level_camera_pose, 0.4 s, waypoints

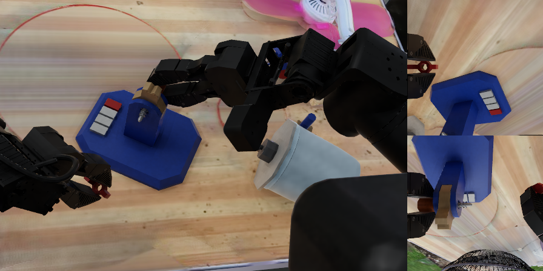R 84 737 532, -66 71 25, -66 -71 26, 21. L 5 773 369, 45 85 26, 55 -50 67, 19. Camera 850, 18 84 51, 98 -21 0
R521684383434571525434429526021 L501693342545585526555450567019

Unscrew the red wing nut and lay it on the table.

R521684383434571526434429526010 L497700340517598503594483530006
